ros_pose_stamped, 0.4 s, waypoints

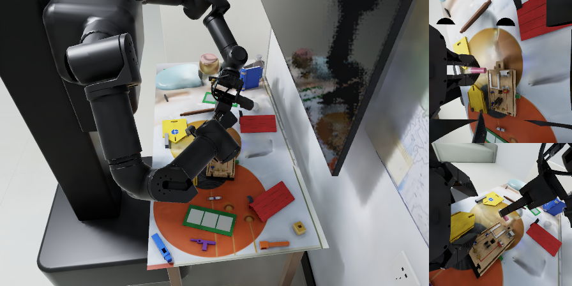R 218 2 110, -17 65 -75, 62 -52 -59, 108. L 267 104 85, -38 -3 -92, -19 -98 11, 18. Camera 194 -895 1032, 7 70 -71, 100 -9 0
right_pose: {position: {x: 0.2182, y: 0.0024, z: 0.1101}, orientation: {x: -0.871, y: -0.338, z: -0.042, w: 0.354}}
right_gripper: {position: 0.1078}
left_pose: {position: {x: 0.2671, y: 0.1041, z: 0.0846}, orientation: {x: 0.975, y: -0.103, z: -0.193, w: 0.037}}
left_gripper: {position: 0.0178}

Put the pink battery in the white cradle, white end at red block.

right_pose: {position: {x: 0.2183, y: 0.0025, z: 0.1101}, orientation: {x: -0.870, y: -0.339, z: -0.041, w: 0.355}}
left_pose: {position: {x: 0.2877, y: 0.0836, z: 0.0866}, orientation: {x: 0.967, y: 0.117, z: -0.212, w: 0.082}}
left_gripper: {position: 0.0000}
